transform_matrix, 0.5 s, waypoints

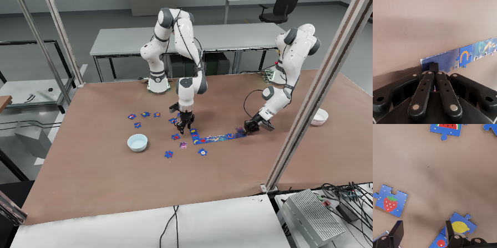R 538 -369 38, 2 -1 -100, -65 76 -2, 61. L 588 7 16, 1 -57 -82, 1 -82 57, 0. Camera 1492 -486 987, -73 9 -68, 12 99 0
right matrix: -0.763 -0.646 0.020 0.538 -0.646 0.763 -0.008 -0.369 -0.010 -0.019 -1.000 0.038; gripper: 0.061
left matrix: 1.000 0.012 0.011 0.588 0.016 -0.823 -0.568 0.007 0.002 0.568 -0.823 0.016; gripper: 0.000

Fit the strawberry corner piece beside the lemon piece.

right matrix: -0.950 -0.312 0.001 0.553 -0.312 0.950 -0.004 -0.436 0.001 -0.004 -1.000 0.033; gripper: 0.067
left matrix: 1.000 0.014 0.009 0.588 0.016 -0.823 -0.567 0.006 -0.001 0.567 -0.823 0.011
